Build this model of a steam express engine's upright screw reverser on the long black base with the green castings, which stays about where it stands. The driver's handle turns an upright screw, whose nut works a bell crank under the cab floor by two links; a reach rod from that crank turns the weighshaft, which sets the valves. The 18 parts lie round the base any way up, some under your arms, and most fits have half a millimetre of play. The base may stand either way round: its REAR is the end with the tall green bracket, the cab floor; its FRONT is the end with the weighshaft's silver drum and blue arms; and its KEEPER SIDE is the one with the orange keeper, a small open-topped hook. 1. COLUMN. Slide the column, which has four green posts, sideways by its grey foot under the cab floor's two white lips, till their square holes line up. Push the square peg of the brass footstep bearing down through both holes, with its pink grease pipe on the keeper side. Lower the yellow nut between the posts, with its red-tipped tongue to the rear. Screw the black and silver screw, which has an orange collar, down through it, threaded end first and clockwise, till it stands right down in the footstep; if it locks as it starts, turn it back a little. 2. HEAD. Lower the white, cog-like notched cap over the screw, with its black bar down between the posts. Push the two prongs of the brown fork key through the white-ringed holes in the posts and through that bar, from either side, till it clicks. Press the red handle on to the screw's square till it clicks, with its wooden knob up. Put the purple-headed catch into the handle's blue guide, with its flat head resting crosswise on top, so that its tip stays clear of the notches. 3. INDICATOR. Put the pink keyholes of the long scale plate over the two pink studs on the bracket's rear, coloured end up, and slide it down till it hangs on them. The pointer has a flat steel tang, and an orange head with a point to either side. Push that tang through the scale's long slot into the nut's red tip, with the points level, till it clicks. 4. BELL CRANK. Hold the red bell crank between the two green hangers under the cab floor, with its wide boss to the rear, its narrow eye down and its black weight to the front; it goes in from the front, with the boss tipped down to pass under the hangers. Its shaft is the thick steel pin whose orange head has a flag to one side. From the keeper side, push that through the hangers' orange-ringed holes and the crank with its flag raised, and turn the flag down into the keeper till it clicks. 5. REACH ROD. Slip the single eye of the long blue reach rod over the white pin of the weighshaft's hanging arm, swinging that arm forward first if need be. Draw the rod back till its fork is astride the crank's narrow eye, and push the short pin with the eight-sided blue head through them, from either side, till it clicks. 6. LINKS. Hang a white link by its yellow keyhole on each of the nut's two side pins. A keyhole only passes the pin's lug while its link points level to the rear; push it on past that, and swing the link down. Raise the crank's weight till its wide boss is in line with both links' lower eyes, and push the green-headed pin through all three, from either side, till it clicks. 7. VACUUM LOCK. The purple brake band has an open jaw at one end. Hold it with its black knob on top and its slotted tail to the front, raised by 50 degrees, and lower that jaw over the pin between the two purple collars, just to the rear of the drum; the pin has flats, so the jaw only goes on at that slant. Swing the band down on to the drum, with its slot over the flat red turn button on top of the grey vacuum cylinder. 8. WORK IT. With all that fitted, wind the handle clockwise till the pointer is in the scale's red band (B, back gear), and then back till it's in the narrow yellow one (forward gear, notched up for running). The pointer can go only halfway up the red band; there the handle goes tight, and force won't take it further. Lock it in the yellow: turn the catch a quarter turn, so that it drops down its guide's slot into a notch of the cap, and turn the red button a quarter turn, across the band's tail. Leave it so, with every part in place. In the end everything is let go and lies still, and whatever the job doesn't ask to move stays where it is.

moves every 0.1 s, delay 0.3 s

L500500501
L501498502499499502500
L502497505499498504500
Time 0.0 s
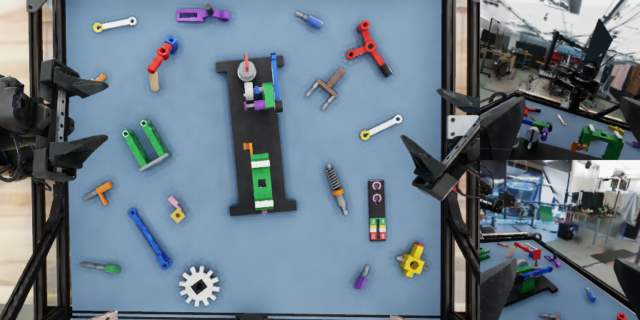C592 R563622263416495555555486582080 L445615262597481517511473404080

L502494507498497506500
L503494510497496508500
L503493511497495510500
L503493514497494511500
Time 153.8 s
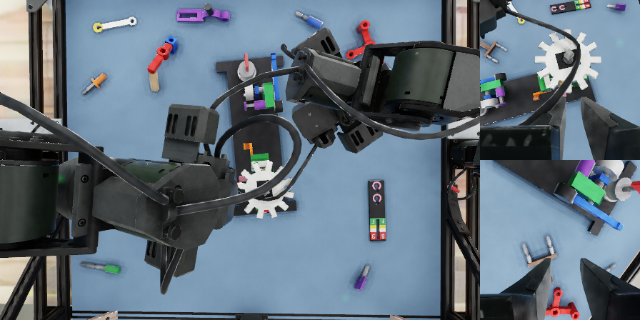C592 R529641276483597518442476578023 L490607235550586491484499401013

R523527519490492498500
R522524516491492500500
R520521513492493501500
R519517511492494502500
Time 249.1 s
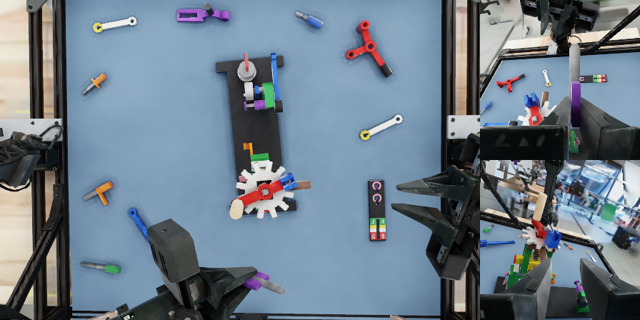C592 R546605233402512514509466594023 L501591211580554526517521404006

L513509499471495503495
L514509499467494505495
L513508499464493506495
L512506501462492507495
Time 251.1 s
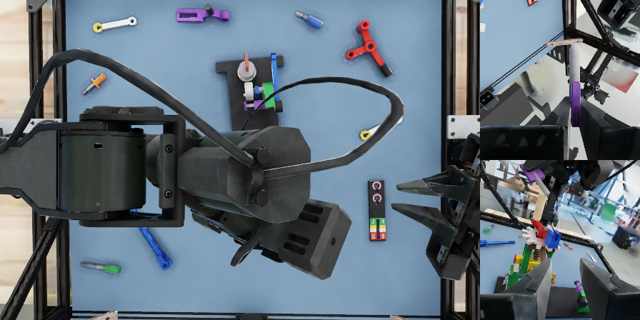C592 R546605233402512514509466594023 L514593218561556445565424495006

hold
L500502501498499502495
L501506504490498507495
L502511509480497515495
L503513514471496522495
L502512517466495526495
L501509522464495528495
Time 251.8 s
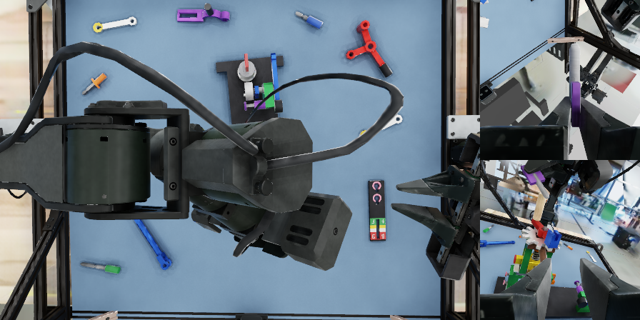C592 R546605233402512514509466594023 L514593218560556443567426499006

L499506525465496528495
L498502525468498525495
L498501522474499520495
L499499514484499513495
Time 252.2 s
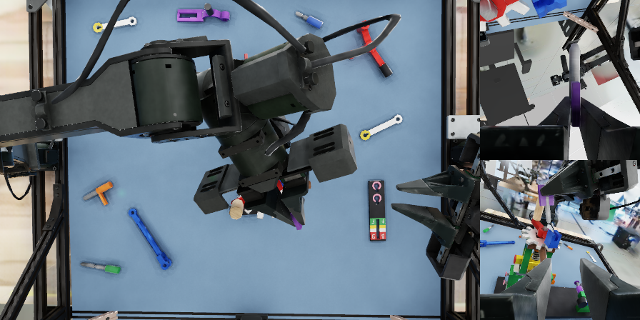C592 R546605233402512514509466594023 L515598226547540422587465535006

L500500506494499506495
hold
hold
hold
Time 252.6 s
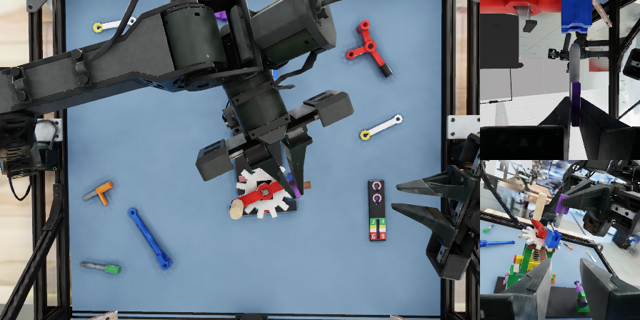C592 R546605233402512514509466594023 L514599233542525413590499543006

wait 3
L500502500
L500503501
L500505501
L500505500
L500504500
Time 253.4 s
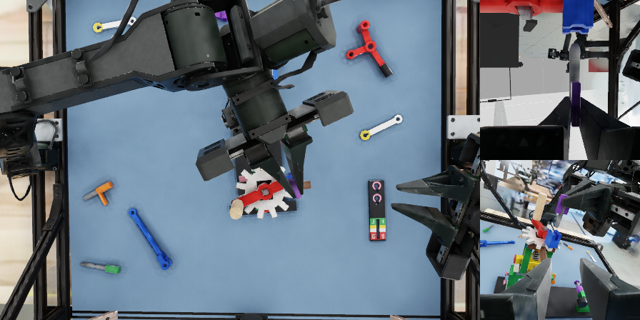C592 R546605233402512514509466594023 L514599233542525413590500543006

L500504500
L500505500
L500505500
L500503500
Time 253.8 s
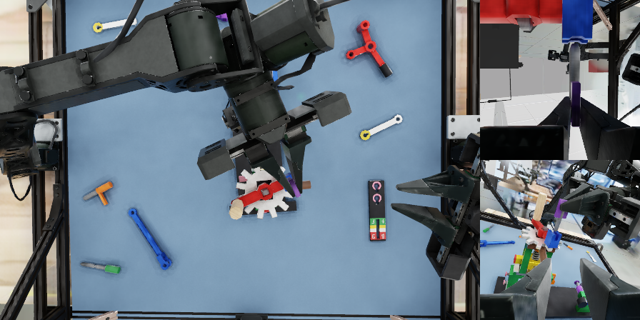C592 R546605233402512514509466594023 L514601234542525413590500543006

L500503499
L500504499
L500505500
L500504500
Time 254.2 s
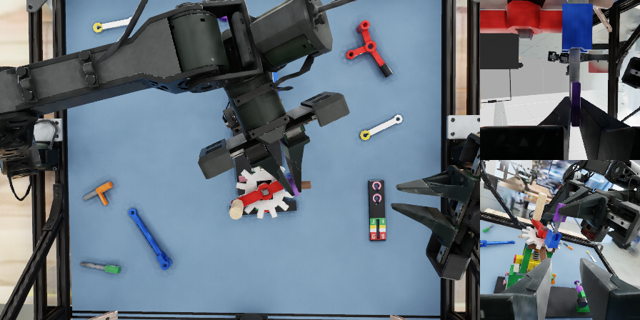C592 R546605233402512514509466594023 L514603234542525413590500543006

L500503500
L500503500
L500505500
L500504500
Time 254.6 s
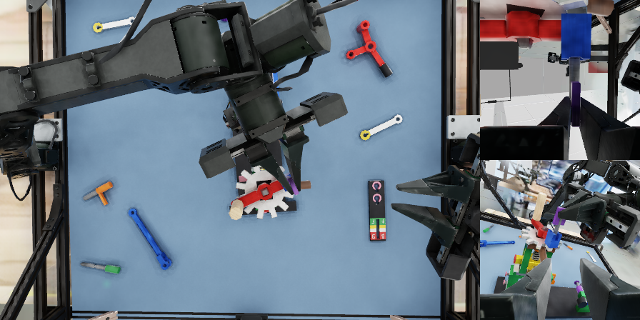C592 R546605233402512514509466594023 L514604234542525413590500543006

L500504500
L500504499
L500505499
L500503500
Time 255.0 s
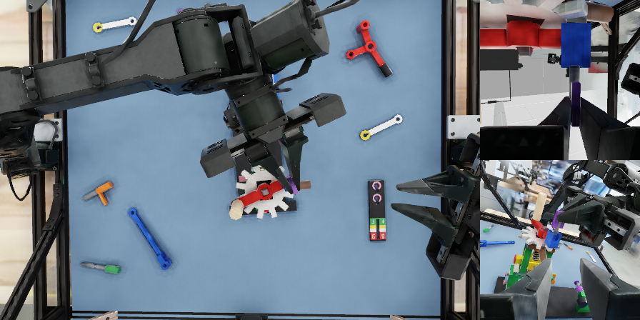C592 R546605233402512514509466594023 L514606234542525413590500543006

L500503499
L500504500
L500505499
L500503500
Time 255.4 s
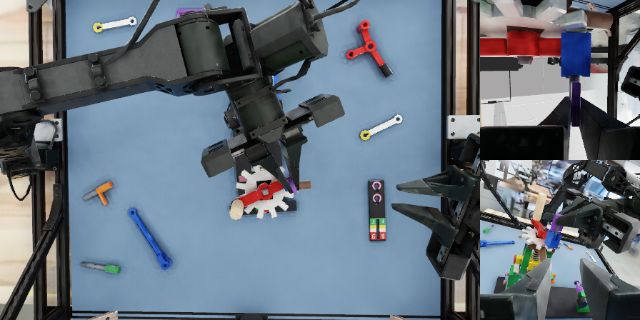C592 R546605233402512514509466594023 L514607234542525413590500543006

hold
hold
hold
hold
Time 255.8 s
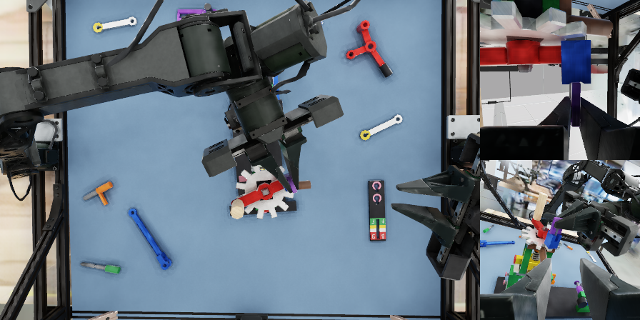C592 R546605233402512514509466594023 L514609234542525413590500543006

L499500500500500500517
L499500499500501499517
L500500500500500500514
hold
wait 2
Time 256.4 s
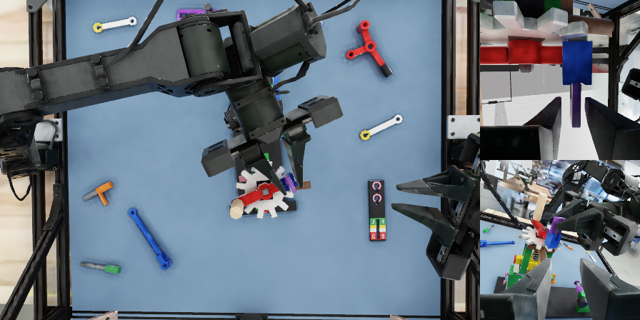C592 R546605233402512514509466594023 L514609234542525413590499543020

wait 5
L499500503
L496498510
L493496519
L491494524
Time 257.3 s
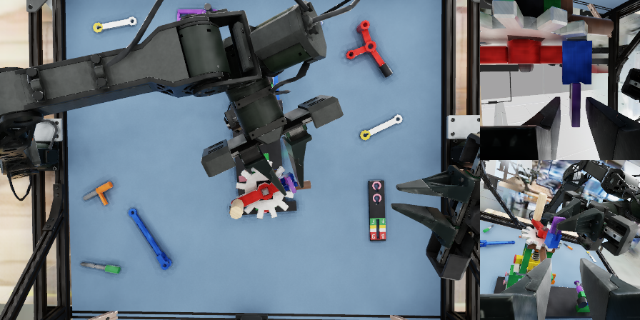C592 R546605233402512514509466594023 L514609234542525413590499543021

L490494522
L493495515
L497498506
hold
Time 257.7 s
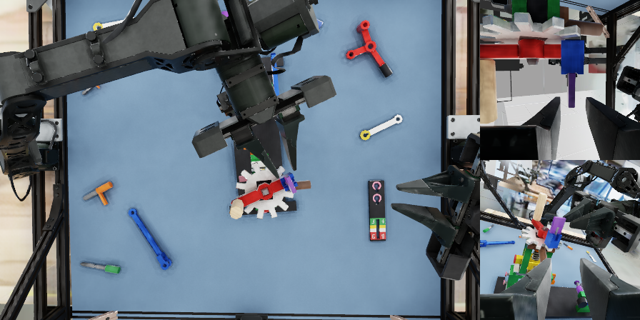C592 R546605233402512514509466594023 L511607241542525413590499543021

hold
hold
hold
hold
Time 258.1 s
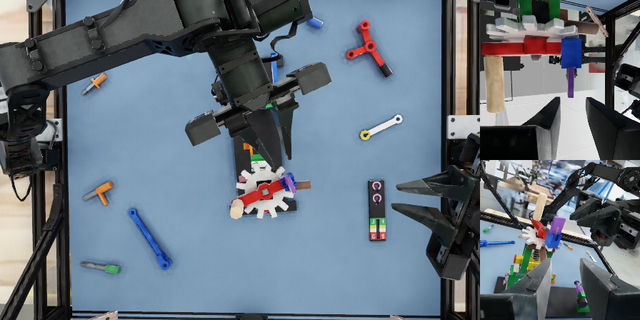C592 R546605233402512514509466594023 L509606243542525413590499543021

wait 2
R499504498502499498500
R496512493509496493500
R492524486518491485500
R490537481525486478500
R492551478530482471500
R498560479532478466500
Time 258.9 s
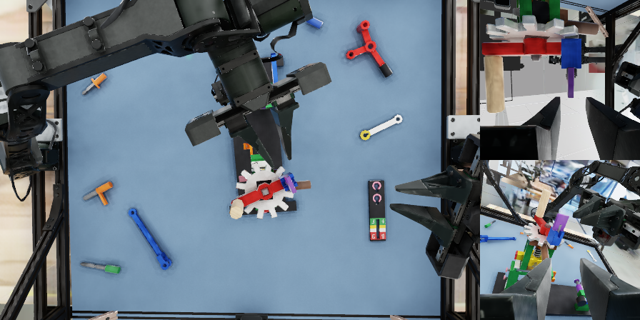C592 R546607232402517511504460591023 L509606243542525413590499543021

R507567482531474462500
R517568487528472459500
R527566491523472457500
R535558495518473457500
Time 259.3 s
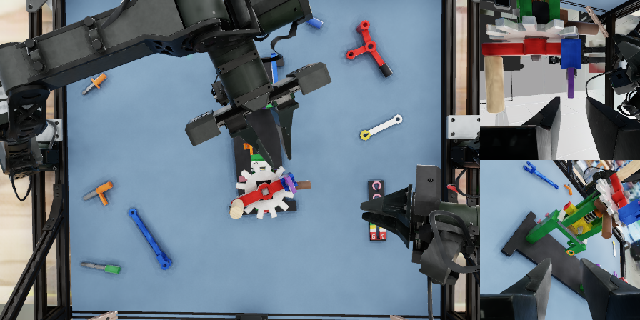C592 R544630224416554502459433561023 L509606243542525413590499543021

R539547497512475459500
R539536498507479464500
R535525498502483470500
R527515498500488477500
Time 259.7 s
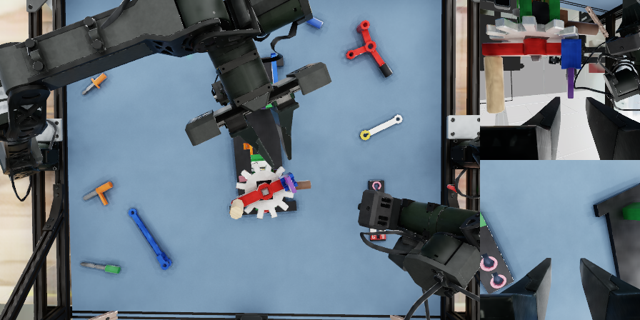C592 R556655221460591500410460517023 L509606243542525413590499543021

R516507499500494486500
R506502499500497495500
hold
hold
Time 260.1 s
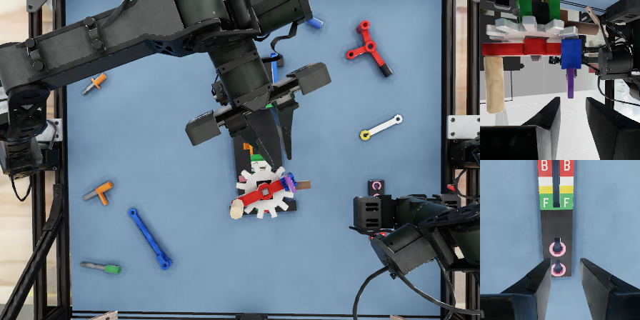C592 R569664221495600500400495496023 L509606244542525413590499543021

hold
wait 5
R500504500500500500526
R500509499500500499526
R499510500500500499516
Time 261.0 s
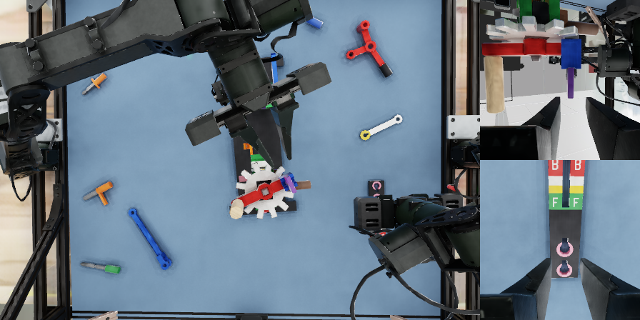C592 R570664221500600500400500494023 L509606244542525413590499543021

R500510500
R500506500
R500506500
R500507500
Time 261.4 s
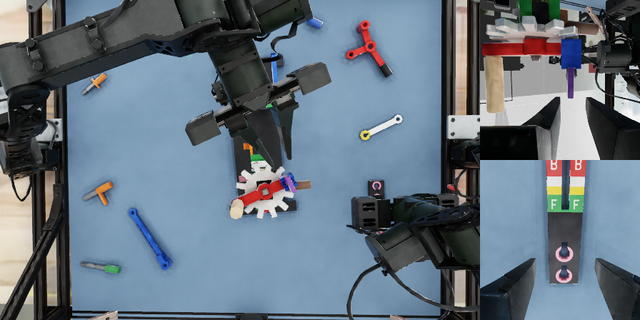C592 R570667221500600500400500494048 L509606244542525413590499543021

R500507500
R501506500
R501505500
R501505501
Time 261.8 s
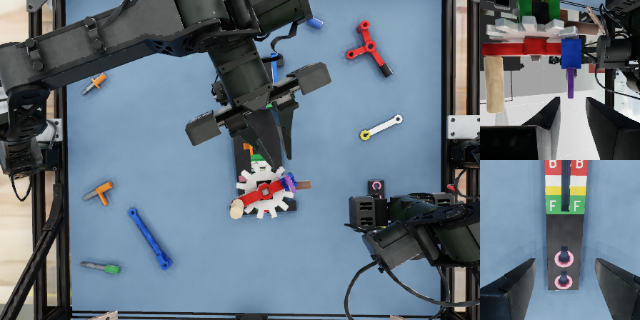C592 R570669221500600500400500494048 L509606244542525413590499543021

R501505501
R500504500
R500504500
R500503500
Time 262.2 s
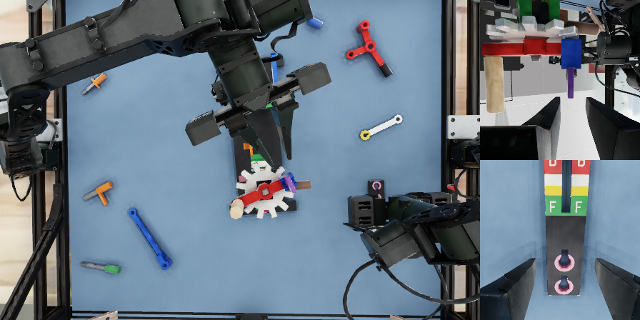C592 R570671221500600500400500494048 L509606244542525413590499543021

R500503500
R501503500
R501503500
R501503501
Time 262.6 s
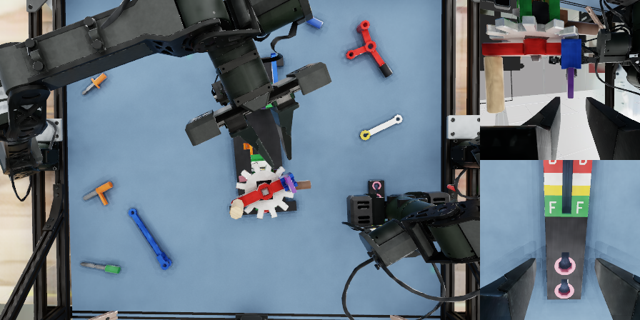C592 R570673221500600500400500494048 L509606244542525413590499543021

R500503500
R500503500
R501503500
R501503500
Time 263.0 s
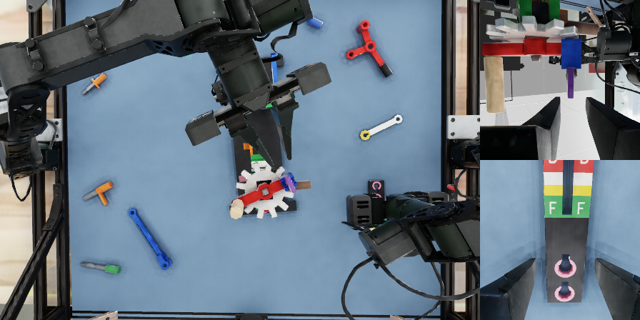C592 R570674221500600500400500494048 L509606243542525413590499543021

R500503501
R500503501
R500503500
hold
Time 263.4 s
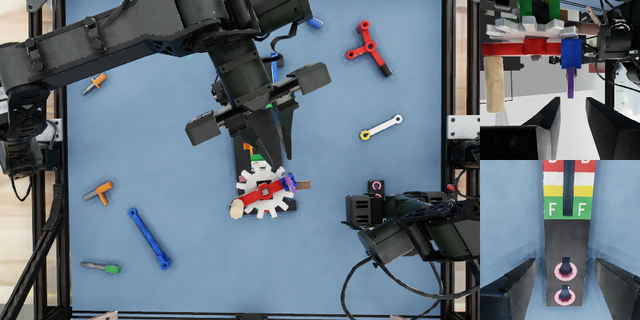C592 R570675221500600500400500493048 L509606243542525413590499543021

hold
hold
hold
hold
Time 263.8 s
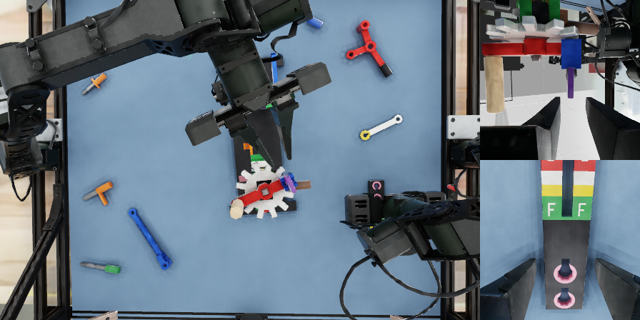C592 R570676221500600500400500494048 L509606243542525413590499543021

hold
R500499500500500500460
R500499500500500500460
R500500500500500500463
R499500500500500501467
R500500500500500501467
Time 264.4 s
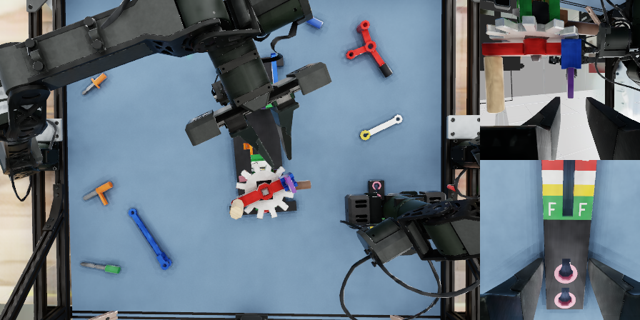C592 R570676221500600500400500494035 L509606243542525413590499543021

R501500500500500500467
R501489500
R500478500
R500472500
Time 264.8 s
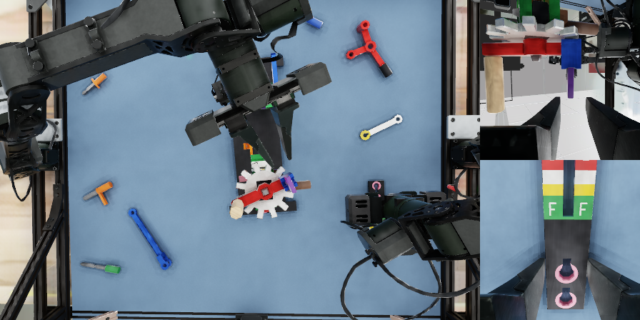C592 R570676221500600500400500494034 L509606243542525413590499543021

R500472500
R500483500
R500494500
hold
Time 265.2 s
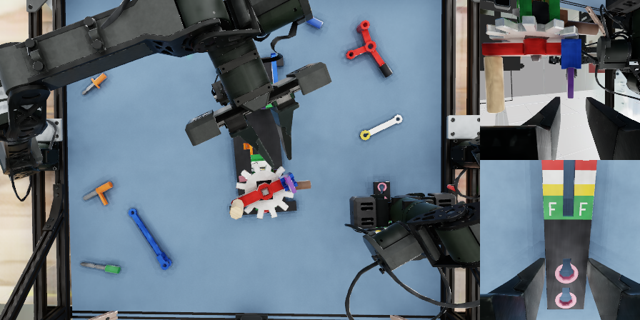C592 R570669221500600500400500494034 L509606243542525413590499543021

hold
L501501503502499499500
L502506511506497498500
L504513522512494496500
L505519534519491493500
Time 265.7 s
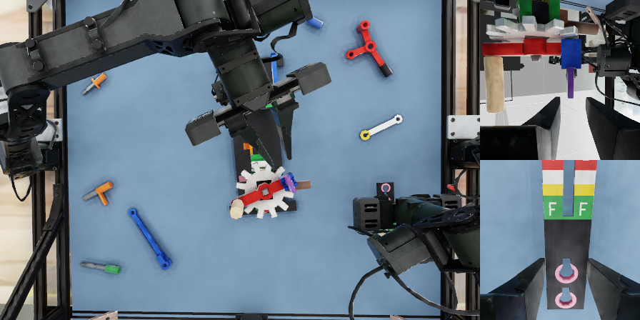C592 R570664221500600500400500494034 L509606244542525413590499543021

L506522545525489492500
L505523556528486492500
L503523565531485493500
L500521572532484494500
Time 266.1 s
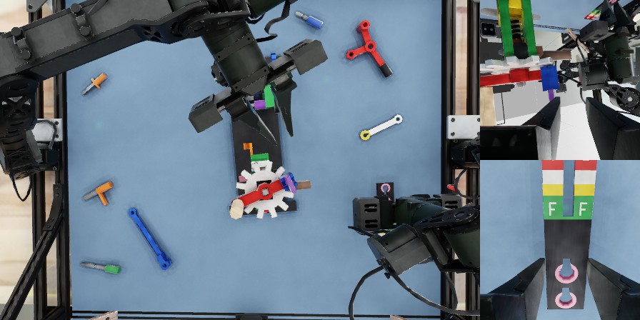C592 R570664221500600500400500494034 L511610251549535420587488548021

L495516575533483495500
L490512575532483497500
L487508572529484499500
L484505565526485500500
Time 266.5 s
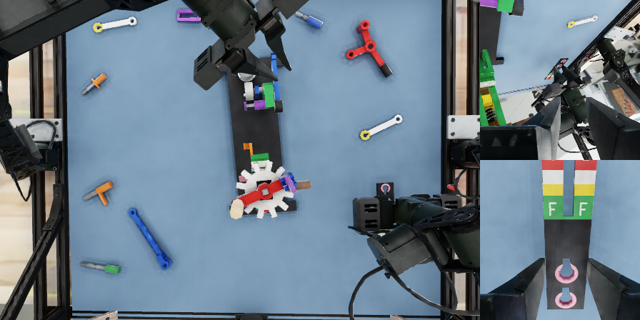C592 R570664221500600500400500494034 L511620281568559457572455552021

L484501553521487500500
L486500539516490501500
L490499524510494501500
L496500509504498501500
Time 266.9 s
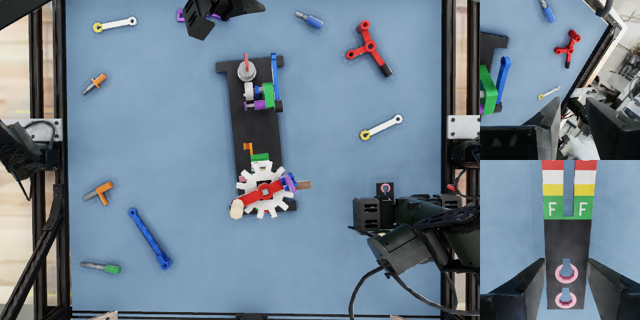C592 R570664221500600500400500494034 L506622306574567494562437546021

hold
hold
hold
hold
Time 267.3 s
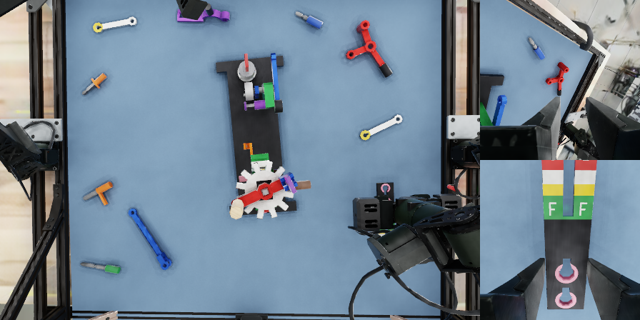C592 R570664221500600500400500494034 L501622317572568511559430541021

R496497503500504500490
R486490511500516500490
R475480522500531501490
R467471534500544502490
R466466545500551503490
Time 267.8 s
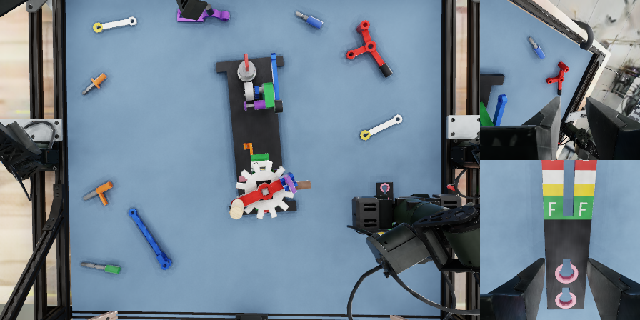C592 R568663222500600500400500498034 L501622317572568511559431541021

R471465551500552503490
R479468550500548503490
R487473543499539503490
R494483528499525501490
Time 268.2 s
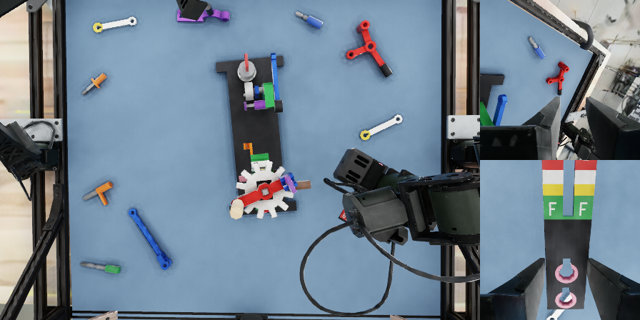C592 R556652236497600501417497556034 L501622316572568511559431541021

R498493512500510500490
hold
hold
hold
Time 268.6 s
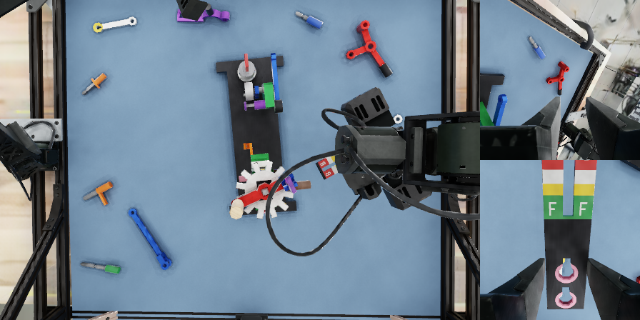C592 R550643250495600503451495587034 L501622316572568511559431541021

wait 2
R497500501498503501490
R489498504494511502490
R478494510487522503490
R468491519481532504490
R462488529477539506490
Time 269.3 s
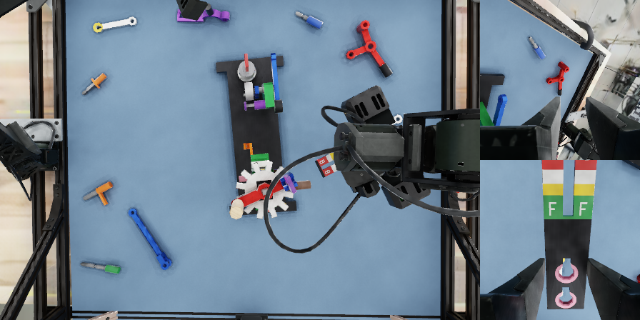C592 R550643250495600501455496589034 L501622316572568511559431541021

R459486540474544506490
R459483551471546507490
R463481562470546508490
R471481568471543508490
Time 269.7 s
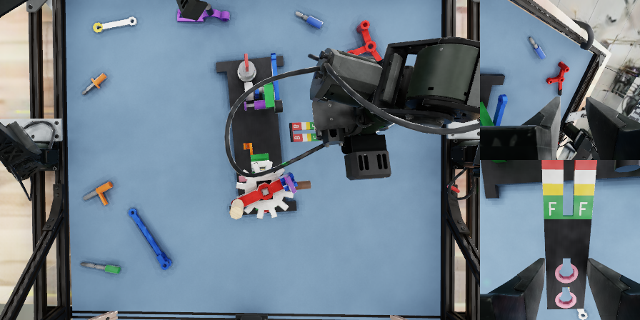C592 R536640259486597479499521598034 L501622316572568511559431541021

R480481569474538508490
R489483563477531508490
R496487549483523507490
R499492530490514504490
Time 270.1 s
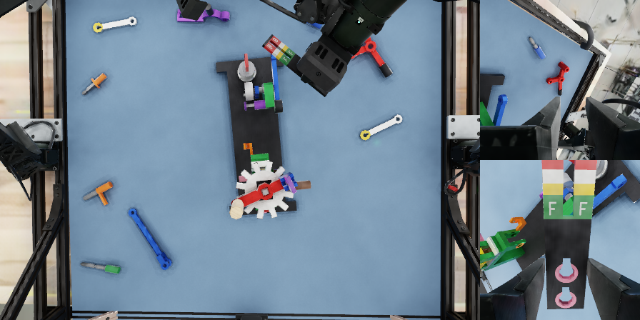C592 R522633284458582461550557565034 L501622316572568511559431541021

R500496512496505502490
R499498502
hold
hold
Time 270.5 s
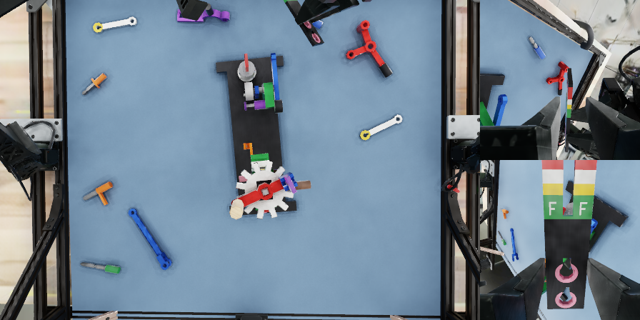C592 R520629301441570460561571535034 L501622316572568511559431541021

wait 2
L501502501500499500495
L503502500
L503504501
L504504501
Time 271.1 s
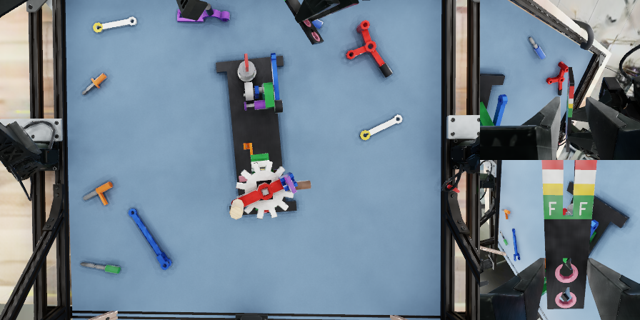C592 R519629301441569459560572535034 L501622316572568511559431541021

L504503501
L504503501
L503503500
L503503501
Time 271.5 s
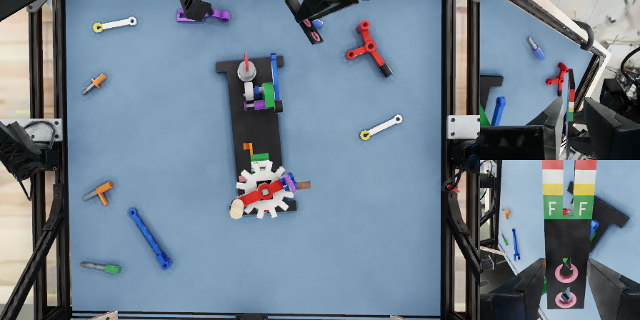C592 R519629301441569459560572535034 L503623317572568512559430541017

L503503501
L503503501
L503503501
L503504500
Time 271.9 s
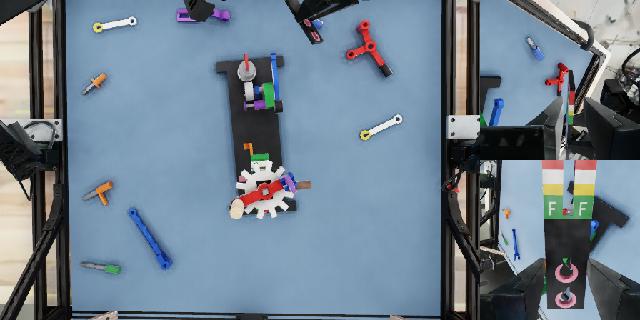C592 R519629301441569459560572535034 L504625317572568512559430541017

L504504501
L504502501
L503503501
L503503501
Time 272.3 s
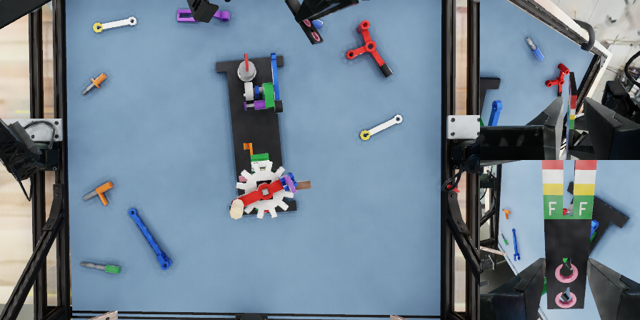C592 R519629301441569459560572535034 L505626317572568512559430541017

L503503501
L504503500
L504504500
L503503501
